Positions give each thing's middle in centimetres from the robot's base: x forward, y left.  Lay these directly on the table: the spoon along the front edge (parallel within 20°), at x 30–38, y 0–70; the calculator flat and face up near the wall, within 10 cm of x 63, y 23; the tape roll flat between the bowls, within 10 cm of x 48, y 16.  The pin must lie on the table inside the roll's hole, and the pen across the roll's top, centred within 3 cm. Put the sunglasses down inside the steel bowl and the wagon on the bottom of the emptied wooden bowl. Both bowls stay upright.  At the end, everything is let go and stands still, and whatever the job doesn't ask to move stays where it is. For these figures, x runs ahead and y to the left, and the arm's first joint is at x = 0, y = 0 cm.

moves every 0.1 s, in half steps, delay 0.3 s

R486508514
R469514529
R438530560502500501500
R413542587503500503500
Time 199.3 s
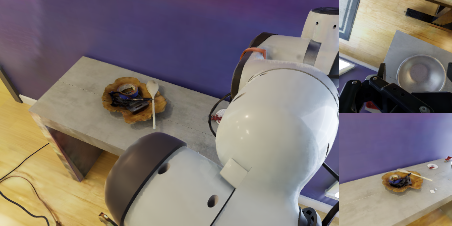C551 R587655354511597480401512502088e509567272

R390554609506500502500
R379562618
R375566620505500504500
R374566622505500504500
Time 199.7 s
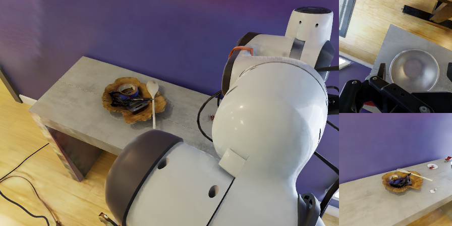C551 R577659363511598481401511500088e511566275

R377566621506500505489
R378566623506502505489
R379564626505502507483
R381564630505502507492
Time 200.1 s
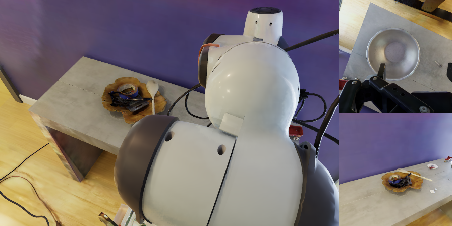C551 R557669381510598484401510498086e513564284

R380564634505500507485
R378566636505500507492
R377568634505500507485
R375570636504500508491
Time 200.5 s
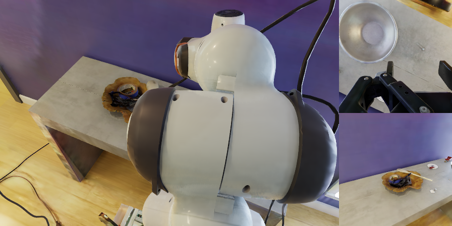C551 R539679397508599488400507496067e516563298

R375572636504502508485
R375574636502502507492
R377576637502502507490
R376580639503502505500
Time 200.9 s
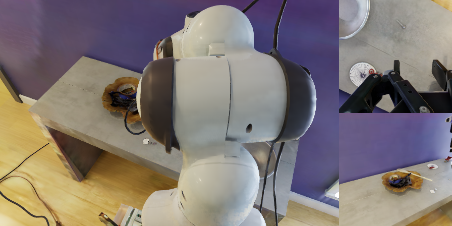C551 R518690417505600492400505493047e517566318

R379582638505500504500
R381586638
R387590635503500503500
R391594633
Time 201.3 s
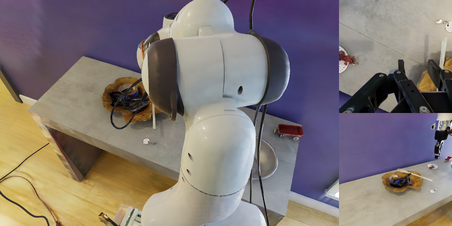C551 R499700434501600494400501492040e516574336

R414592611504502501500
R435588592
R464560563
R484532544
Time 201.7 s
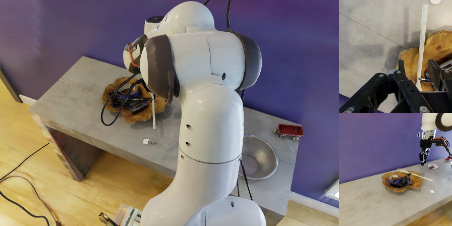C551 R484713448499600496400499491040e513585352

R497508532
R504496524
R504494517
R504496514
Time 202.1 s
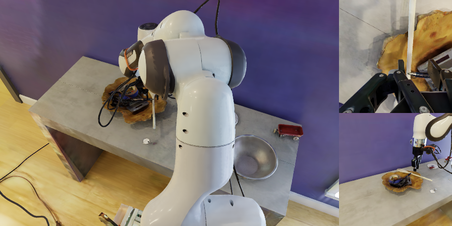C551 R480720453498600496400498491040e511592358

R504498508
R502502504
hold
hold
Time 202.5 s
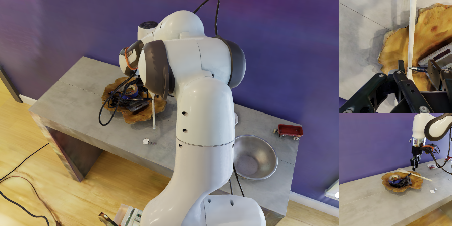C551 R480719455500600498400499492040e511592359

hold
hold
hold
hold
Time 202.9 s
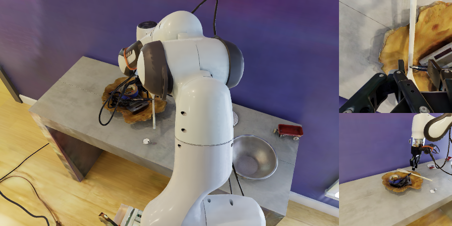C551 R480719455500600497400500493040e511593359

hold
R498518496
R497540495
R497556495
R497566497
R496564502
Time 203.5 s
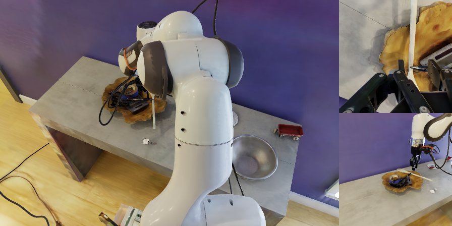C551 R480721454501600496400500493040e510594360

R496560505
R496542507
R495526509
R497512510
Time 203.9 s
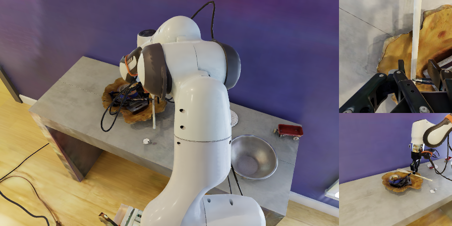C551 R481730453501600495400501492040e510597362

R497504510
R497502510
R495502509
R496502505
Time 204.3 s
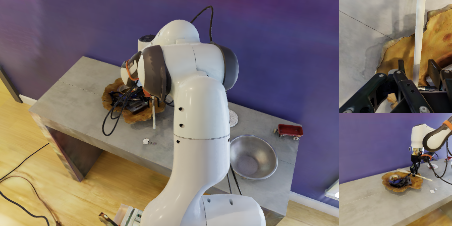C551 R481733453501600495400500492040e510599364

R497504503
hold
hold
R501502498499500502460
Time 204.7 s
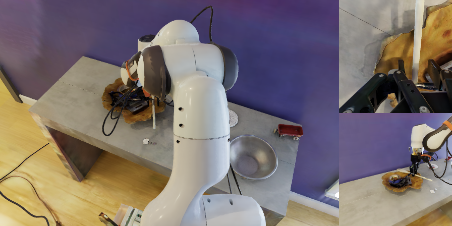C551 R480733454500600497400500493040e510599364

R501500498499500502460
R500500497499500502463
R500500497499500502472
R500500497499500502483
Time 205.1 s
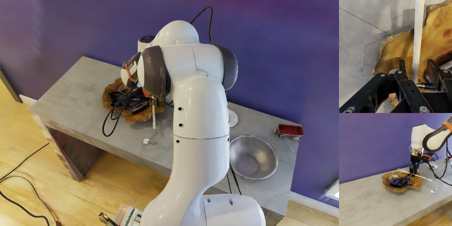C551 R480733454500600497400500493027e510600364

R500500497499500502491
R500500497499500502491
R520488498499500502491
R538478500
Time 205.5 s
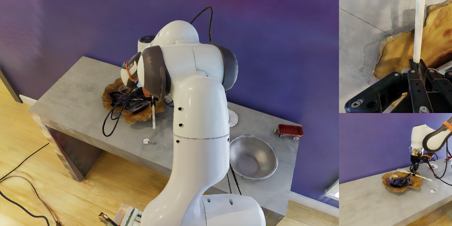C551 R480733454500600497400500493008e510599364

R535450498499496502492
R524422493499488502492
R469408469499470502492
R420404442499454502492
R376426414499434502492
R358452396500420500492
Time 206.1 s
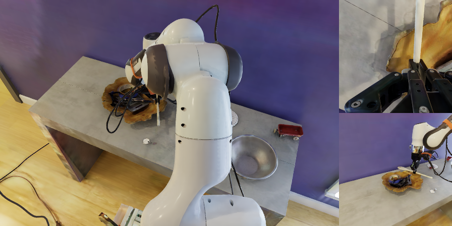C551 R484728457500600498400500490008e511597362

R359482392501412498492
R366502395504408498492
R371522405506406499492
R373534412507404501492
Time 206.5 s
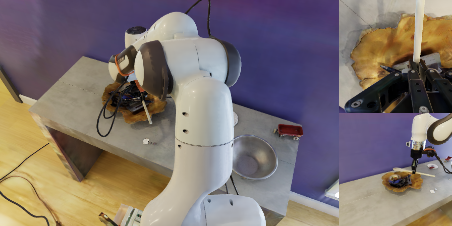C551 R463720446498600498409498458008e508592358

R377556420506410502492
R378576428506418502492
R411590450505438504492
R442594470503456503492
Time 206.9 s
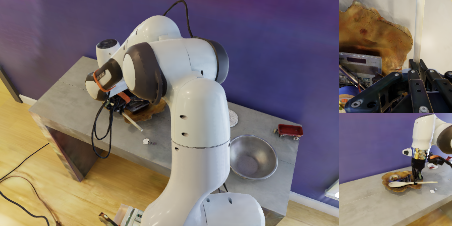C551 R442724432499600499436499423008e502592357

R474584491503472503492
R492572509503482500492
R498548519504488501492
R495528519504492501492
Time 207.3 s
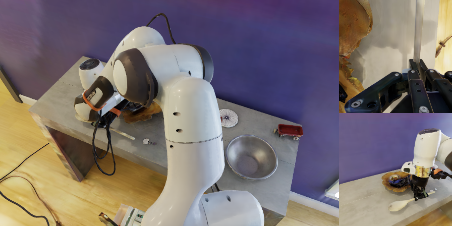C551 R430738423498600499457498410008e497597360

R490510518504492501492
R490502515503492500492
R491498514504492498492
R491498511504492498492
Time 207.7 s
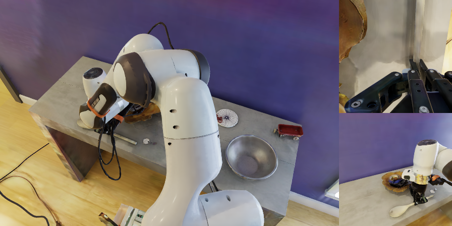C551 R431745424497600499458498409008e496602363

R494498508504494498524
R495500509503494500524
R496500507503494500523
R498500506501496498514
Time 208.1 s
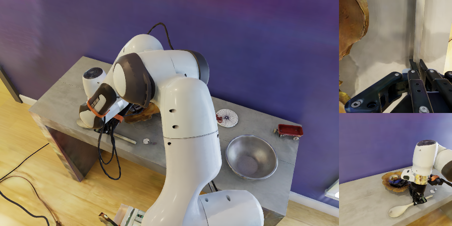C551 R430744424497600500459499409009e496602363

R500502503500498500505
hold
hold
hold
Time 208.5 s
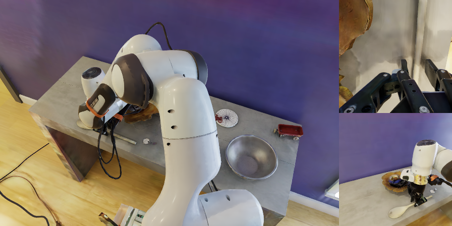C551 R430744425498600501461500408032e495603363

hold
hold
hold
R500478500
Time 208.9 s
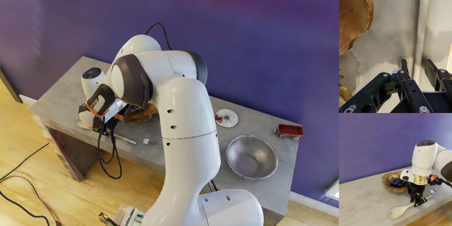C551 R430745425498600501462500408032e495602363

R502458501
R511430522500502500500
R521404541498504499500
R538382573495508496507
R549370597494510495507
R553380608494512495508
R551396612494512495500
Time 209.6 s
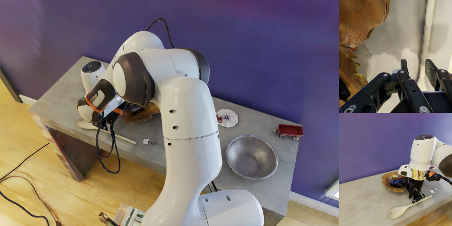C551 R432733434498600502460501409036e497600362

R539440589494508498500
R524480569493506499500
R509508539493504502500
R499518517493502502500
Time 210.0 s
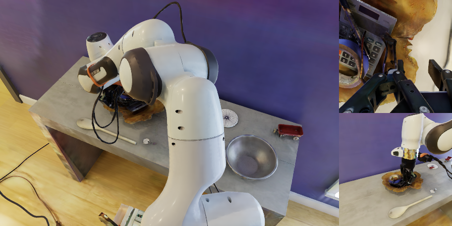C551 R440719450501600502455502411041e500599362

R495516503493502502500
R494506498
R495498496
R495494496
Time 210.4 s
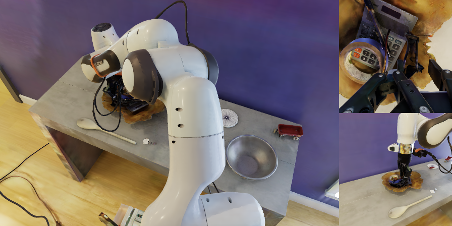C551 R442720455501600501454502411041e501602364

R494494495
R494498495
R495500496
hold
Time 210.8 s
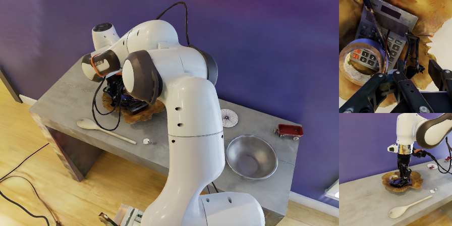C551 R442719455501600500454500411041e500603365

hold
hold
hold
hold
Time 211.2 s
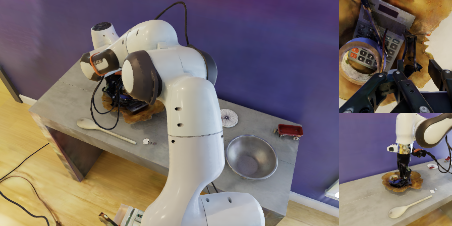C551 R441720455501600499454499411041e500604365

hold
R502520501
R503540503499502502500
R503556503
R503566505499504502500
R501564508
R498558512
R497540513
R497524513
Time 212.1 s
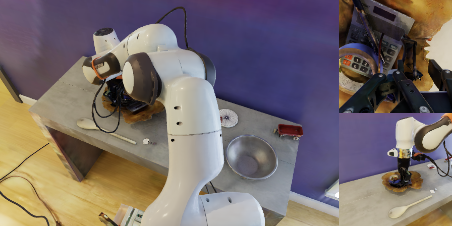C551 R442728453500600495453496412041e500607367

R499510514506500499500
R500504513506500499500
R500502513506500499500
R500502510506500499500
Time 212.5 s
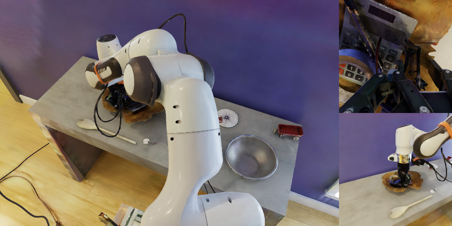C551 R442733453499600494452495412041e500610369

R500504510506500499500
R501504508506500499500
R501504508
R502504504
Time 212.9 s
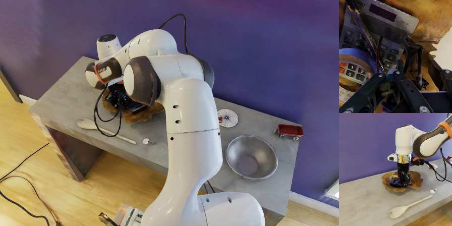C551 R441733454499600495452495412041e500611369

R502502501503500500460
R503502500501500498460
R504500498501500498461
R503500497501500498471
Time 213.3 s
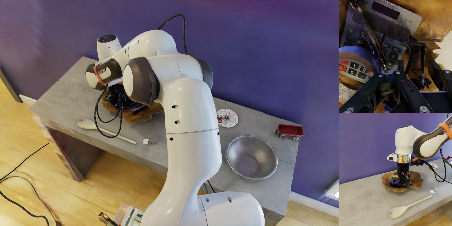C551 R441733455499600497452497412039e499611369

R503500497501500498474
R503500497500500500474
R503500497500502500474
hold
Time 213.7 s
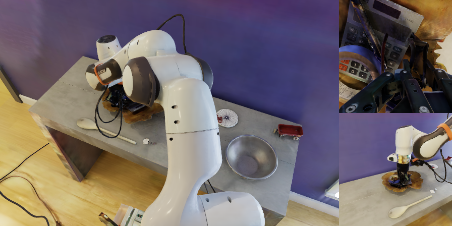C551 R441733455499600497453497412026e499611369

hold
hold
hold
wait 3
R503500497
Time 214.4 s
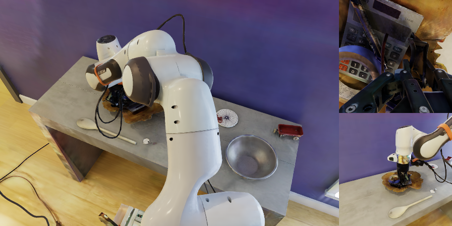C551 R441733455499600498453498412026e499611369

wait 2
R503478497
R501456498
R507432495
R511410493
R544402469
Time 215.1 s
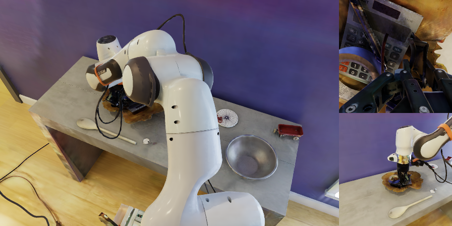C551 R442733455499600498452498412026e499609368

R573402446
R616412419
R644420401
R657430391497496503490
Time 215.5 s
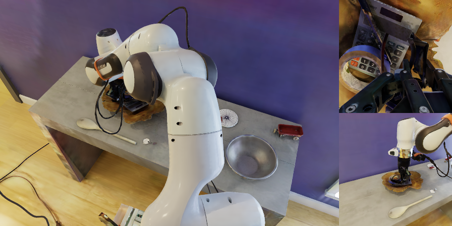C551 R446723455500600499451500413026e503602364

R663436383497496503490
R662444382499494504490
R659448382499494504490
R656452385502494504490
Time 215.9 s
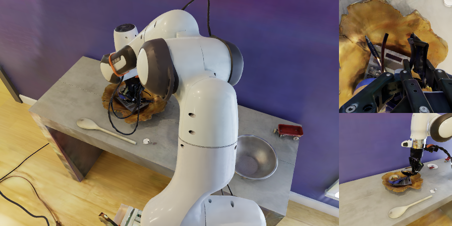C551 R469715443501600497449498414026e512587353

R654456388502494504490
R651460391503494503490
R652462397503494503490
R654468401506494502490
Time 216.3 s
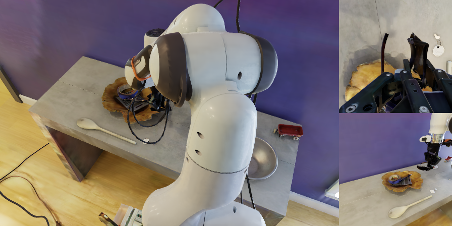C551 R495711427500600495448496415026e519575338

R654472404506494502490
R654478407506494502490
R655482410506492502490
R654488414506492502490
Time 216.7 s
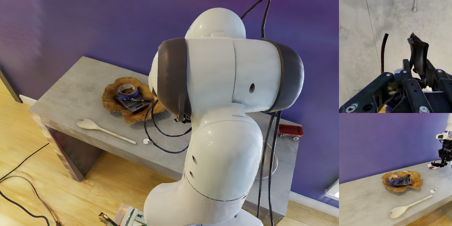C551 R520709411500600494447495415026e521568324

R654496417506492502490
R651508420503494503490
R652518423503494503490
R645538430504492501490
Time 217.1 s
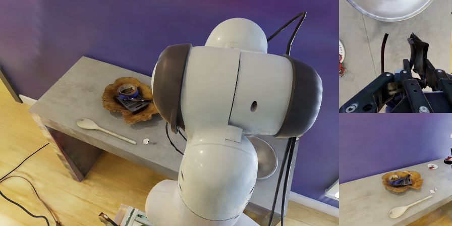C551 R546709395499600494447495415026e522565315

R642558438504492501490
R610580461503490500490
R581598481502490501490
R546600504502490501490
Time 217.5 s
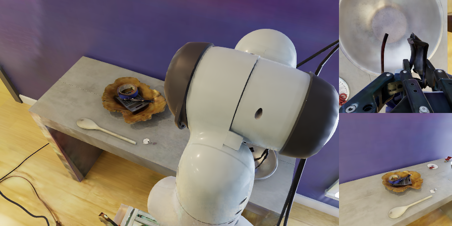C551 R568714380499600495445496416026e527566314

R523596519500490503490
R517582527502490501490
R519572534500490500490
R522550533501490498490
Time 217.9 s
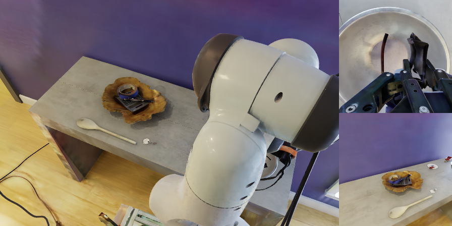C551 R575727373498600496445495417026e536569321

R522534533501492498490
R519520534501492498490
R517510532501494498490
R517506532501494498490
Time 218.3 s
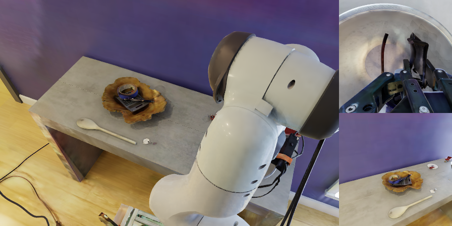C551 R575736373498600495447495416026e542573328

R516504531501494498490
R516504531501494498518
R516504531501494498518
R514504527500494500518
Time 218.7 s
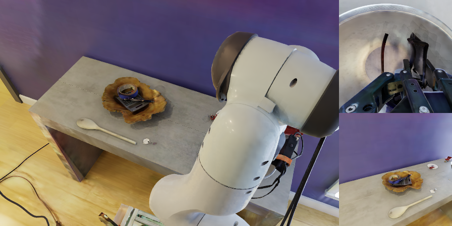C551 R576737374498600495447495415026e543575330

R509504518500496500518
R505504507499496502509
hold
R499500494
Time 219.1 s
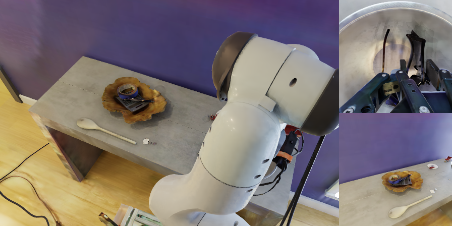C551 R578737378499600497448497415043e544575331

R498498493
R499496494
R498496496
R500496497
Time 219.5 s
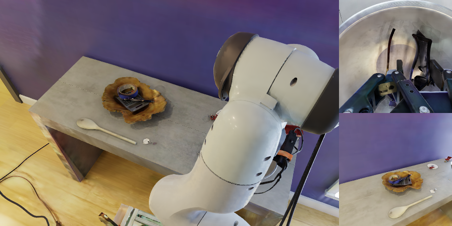C551 R578738378499600496450496414044e544576332

R500494497
R500494497
R498494499
R498494499
R498494499
R497496500
R497496500
R496498499
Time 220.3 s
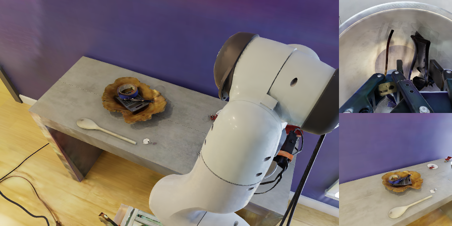C551 R578737377498600495450495414044e544576331

R496500499
R496500499
R496502499
hold
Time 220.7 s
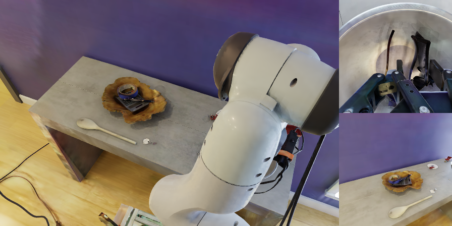C551 R578737378498600495450495414044e544576331

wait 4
R502480501
R502460501
R495436503501502498500
R488418505
R451414519501506498500
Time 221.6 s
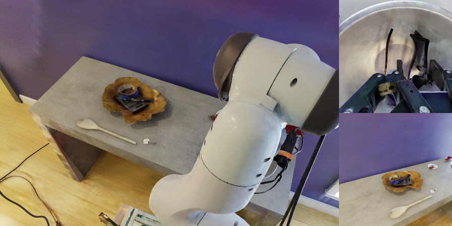C551 R578736378498600496449495414044e543575329

R415416531501510498500
R374434546501516498494
R344452558501522498494
R329478564503526497489
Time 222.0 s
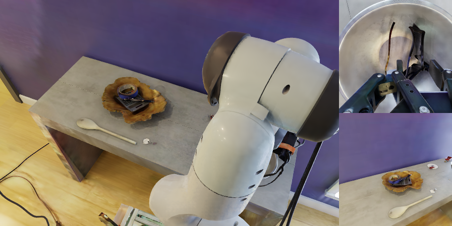C551 R574725381498600497448496414044e536570323

R327500565503528497494
R344532561503528497493
R361560559504526498500
R405582546504520498500
